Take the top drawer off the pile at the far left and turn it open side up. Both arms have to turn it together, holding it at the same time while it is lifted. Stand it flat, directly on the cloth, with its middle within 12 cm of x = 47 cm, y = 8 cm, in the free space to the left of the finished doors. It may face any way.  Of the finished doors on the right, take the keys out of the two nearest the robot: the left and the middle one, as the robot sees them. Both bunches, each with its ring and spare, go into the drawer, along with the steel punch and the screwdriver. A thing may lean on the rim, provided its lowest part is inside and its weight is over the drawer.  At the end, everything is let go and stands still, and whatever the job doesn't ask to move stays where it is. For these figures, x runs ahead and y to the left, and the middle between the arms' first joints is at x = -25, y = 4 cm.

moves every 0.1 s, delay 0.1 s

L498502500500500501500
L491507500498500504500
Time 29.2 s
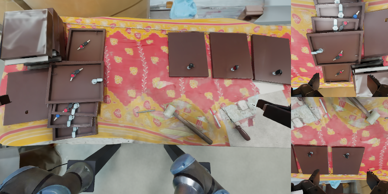C580 R584578264501587550400500501087 L390581266498589547400497501088

L482514501496501510500
L471521501494501515500
L462526500492502520500
L454528497489503524500
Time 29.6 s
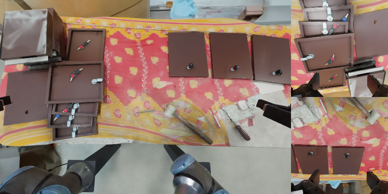C580 R584578264501587550400500501087 L382586266486590542401484503088

L447529495486505528500
L442527493484506531500
L438523491481508534500
L437516490478510536500
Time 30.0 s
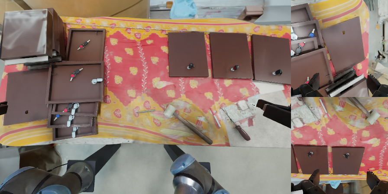C580 R584578264501587550400500501087 L362596264456586528414451515088

L438509490475512537500
L441502492473513538500
L445495496470514538500
L451490501468515538500
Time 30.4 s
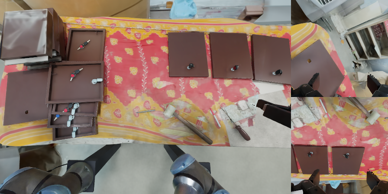C580 R584578264501587550400500501087 L340599260423562513449427546088

L459486506466516537500
L469484511465517536500
L478483518465516534500
L486486523465516532500
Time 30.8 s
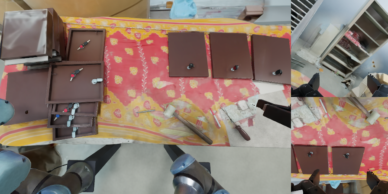C580 R584578264501587550400500501087 L326594263404525512495442582088

L493490527466516530500
L500494529468516528500
L506498530470515526500
L509503529473514523500
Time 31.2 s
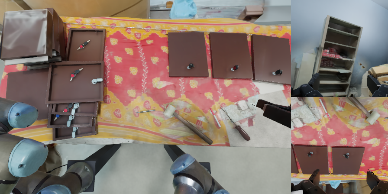C580 R584578264501587550400500501087 L323591272404496527527486595088

L511507526476512521500
L512508523480511517500
L511508519483509514500
L509507514487506510500
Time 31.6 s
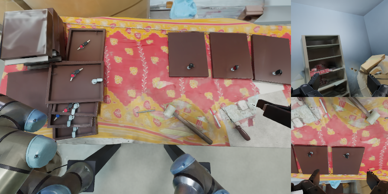C580 R584578264501587550400500501087 L327593282412483545541522588088

L505506508492504506500
L503503504497502503500
hold
hold
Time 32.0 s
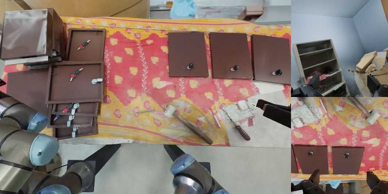C580 R584578264501587550400500501087 L329595285416481551543533584088

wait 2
L500499502499500501500
L500499506496501504500
L500498514492503508500
L500500521488506513500
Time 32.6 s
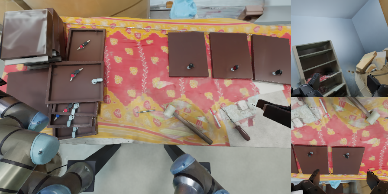C580 R584578264501587550400500501087 L329595286417480552543538582088

L501502528485508517500
L503507532481509520500
L505513536479510522500
L506520538477511523500
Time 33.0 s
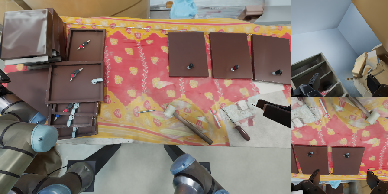C580 R584578264501587550400500501087 L330595295426476563541558570088

L506528537476513524500
L507535535475514523500
L508543530476515523500
L510547525477515521500
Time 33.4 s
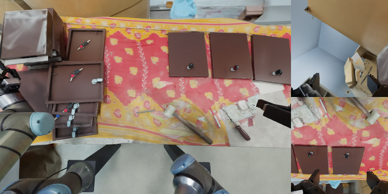C580 R584578264501587550400500501087 L332607310448480583526589538088

L510550519479516519500
L510549514481516517500
L510547508484515515500
L510542503487513512500
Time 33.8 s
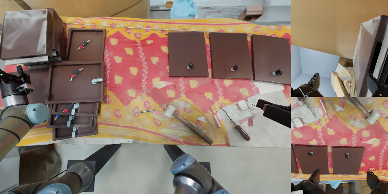C580 R584578264501587550400500501087 L336625316469493595508599509088

L508535500489511509500
L506526499492509506500
L503515500495505504500
L501507500499502502500
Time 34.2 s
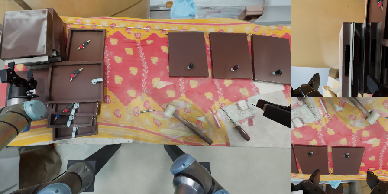C580 R584578264501587550400500501087 L339637316483504598497600496088

hold
hold
hold
hold
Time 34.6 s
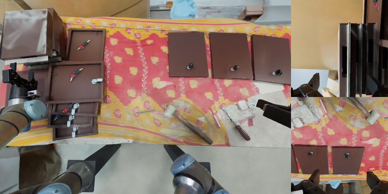C580 R584578264501587550400500501087 L339638317484504599496600496088

L500504504499500500460
L500509507498500499460
L499511509498500499460
L499507509499500499460
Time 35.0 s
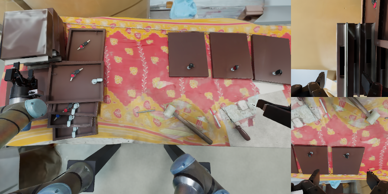C580 R584578264501587550400500501087 L339640318484505599496600494063

L499503511500500500466
L498500514501500500476
L498500515500500500491
L498499515
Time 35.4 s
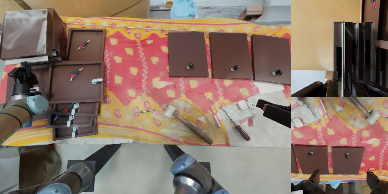C580 R584578264501587550400500501087 L338642322484506598497600494022

L498500514
L498500513
L498500512
L499499510
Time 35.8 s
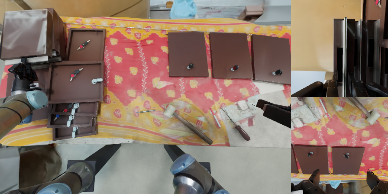C580 R584578264501587550400500501087 L337641327484506598497600493022

L500500506501500500478
L500500503501500500478
L500500501500500500480
L500499500500500500495
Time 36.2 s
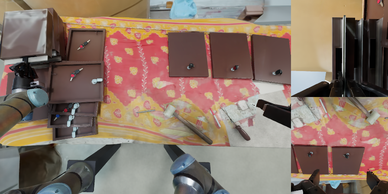C580 R584578264501587550400500501087 L337642329484506599497600494005

hold
L500498500501500500495
L500499501500500500495
hold
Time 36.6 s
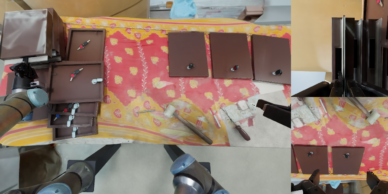C580 R584578264501587550400500501087 L337642329484506598497600494005

hold
hold
hold
L500493500503500501496
L500487500505500501496
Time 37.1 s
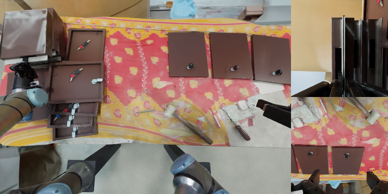C580 R584578264501587550400500501087 L337642329484506598497600494005

L500485500505501501496
L500486500505501500495
L500484500506501501495
L500486500506500501495
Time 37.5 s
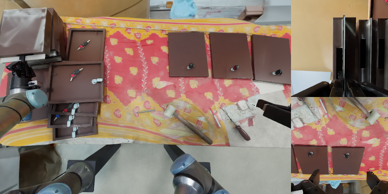C580 R584578264501587550400500501087 L337636329484499599496600500005

L500493499
hold
hold
hold
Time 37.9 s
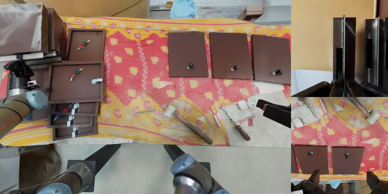C580 R584578264501587550400500501087 L337634329484495599495600504005

hold
R496499503503499500468 L504495499
R492498505506497500468 L509491498500502500495
R491498506507497500468 L510491498
R491498505507497499484 L511492498500503500495
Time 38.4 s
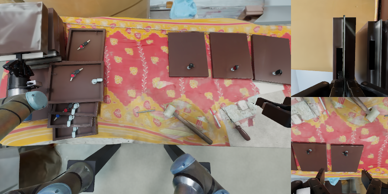C580 R582578265499585553400500499064 L339632328485495599495600504005

R490499506507497499500 L511492498
R488498507508497499500 L513490498500503499495
R489498507508497499500 L513490498
R489498507508497499500 L512491498499503500495
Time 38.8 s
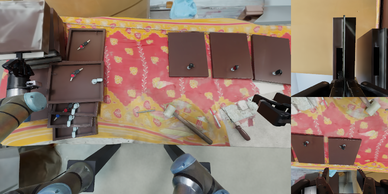C580 R579577267498580560400501495055 L343629328488495599495600505005

R489498507508497499500 L512490497499502500495
R489498507509497499500 L512491497500503500495
R488498507509497499500 L513489498
R488498507509497499500 L513491498500503500495
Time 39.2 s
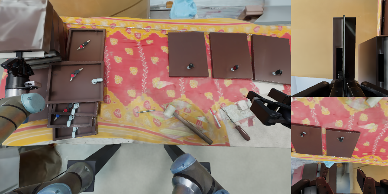C580 R575577270497573568400503492055 L347625327491495599496600504005

R489498506508498500500 L512490498
R489498506508498500500 L511491497499503500495
R489499507508498499500 L512490497500503500495
R488499507509497498500 L513491497500503500495
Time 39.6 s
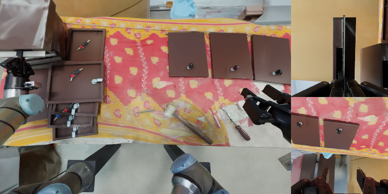C580 R571576273495565576401505489055 L352621326495496600496600504005

R487499507509497499500 L514490498500503500495
R489498506508498499500 L512492498
R490498507508498499500 L511491498500502500495
R489498506508498499500 L512490498500502500495
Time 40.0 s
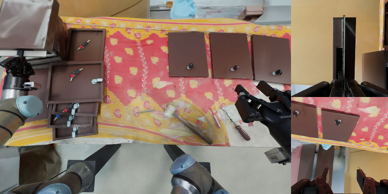C580 R567575275493556583401508487055 L356618325498496600496600504005

R487499507509498499500 L513491497500503499495
R487499507509498499500 L514491497500503499495
R489500506508498499500 L512492497500503500495
R490500506508498499500 L512492498
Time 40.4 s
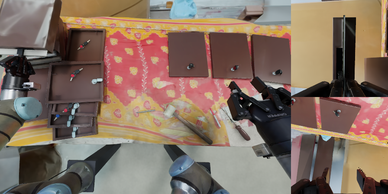C580 R562575278492546588402511485055 L361614324501495600497600505005

R489500507508499499500 L512492498500503500495
R487500508509499499500 L513490498
R488500507509499499500 L513491497500503500495
R490500506508499499500 L511492497499502500495
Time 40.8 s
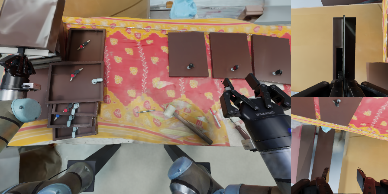C580 R558574280491537593402514485055 L365611323504495600497600505005

R490500506508499499500 L511493497499503500495
R489500507508499499500 L512491498
R487500507509499499500 L514490498500503500495
R488500507509499499500 L514490498500503500495
